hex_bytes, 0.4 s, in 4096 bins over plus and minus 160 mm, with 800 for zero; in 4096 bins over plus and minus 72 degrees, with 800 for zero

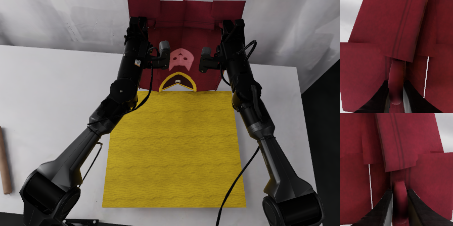R 156 476 481, -10 -1 99, -1 -100 -1, 13. L -74 467 482, 14 -2 99, -4 100 2, 13. Camera 899, 0 91 42, 100 0 0

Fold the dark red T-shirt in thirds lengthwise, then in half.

83865879E87E80C806E8D8169967A57908067F0E5C
